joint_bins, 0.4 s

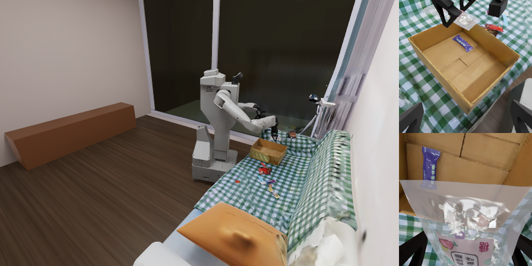R joints -66 -34 88 97 38 19 75, 572 -27 239, 22 0 -98, 6 100 2, 84. L joints -15 49 0 -125 26 38 47, 427 193 323, 34 -75 -57, -88 -46 9, 89. Torso joints -545. Base. Camera 314 -1975 1154, -26 86 -43, 96 29 0

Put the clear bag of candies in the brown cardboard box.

150 144 141 92 153 111 104 228 128 128 128 128 128 128 128 252 128 128 128 128
